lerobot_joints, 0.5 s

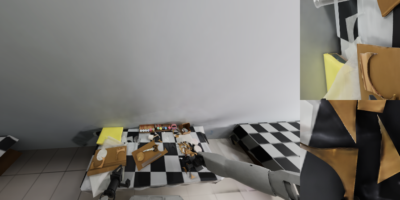R joints -34 -55 90 84 17 -16 40, 359 -334 14, 0 0 -100, 94 34 0, 6. L joints -28 53 -37 -104 -40 28 -23, 318 286 143, 90 -11 -43, -42 5 -90, 31. Torso joints -378. Base. Camera 156 60 973, 77 0 -64, 0 -100 0
{"right_j1.pos": -33.7, "right_j2.pos": -55.5, "right_j3.pos": 90.4, "right_j4.pos": 83.8, "right_j5.pos": 17.4, "right_j6.pos": -16.5, "right_j7.pos": 39.9, "right_grip.pos": 7, "left_j1.pos": -28.2, "left_j2.pos": 53.5, "left_j3.pos": -36.7, "left_j4.pos": -103.6, "left_j5.pos": -40.4, "left_j6.pos": 28.0, "left_j7.pos": -23.0, "left_grip.pos": 34, "t1.pos": -377.8, "forward.pos": 0.0, "left.pos": 0.0, "turn_left.pos": 0.0}

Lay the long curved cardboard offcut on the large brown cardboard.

{"right_j1.pos": -34.3, "right_j2.pos": -59.8, "right_j3.pos": 85.8, "right_j4.pos": 92.4, "right_j5.pos": 17.3, "right_j6.pos": -19.7, "right_j7.pos": 44.9, "right_grip.pos": 1, "left_j1.pos": -22.3, "left_j2.pos": 57.0, "left_j3.pos": -42.9, "left_j4.pos": -104.7, "left_j5.pos": -50.0, "left_j6.pos": 18.4, "left_j7.pos": -18.7, "left_grip.pos": 35, "t1.pos": -377.8, "forward.pos": 0.0, "left.pos": 0.0, "turn_left.pos": 0.0}
